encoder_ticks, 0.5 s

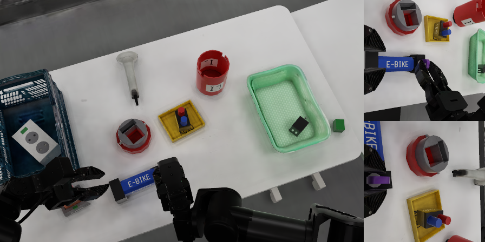R joints -12 -29 57 -108 -62 17 -66, 403 -74 67, 70 -4 -71, -6 -100 0, 25. L joints -28 51 -45 -107 16 28 -53, 409 100 159, 5 -70 -72, -100 -7 0, 25. Camera 129 -21 1166, 34 -12 -93, -34 -94 0
1914,1713,2700,822,1339,2240,1302,25,1733,2632,1537,835,2233,2367,1439,25

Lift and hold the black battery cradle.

1935,1667,2701,711,1321,2268,1242,67,1733,2632,1537,835,2233,2367,1439,26
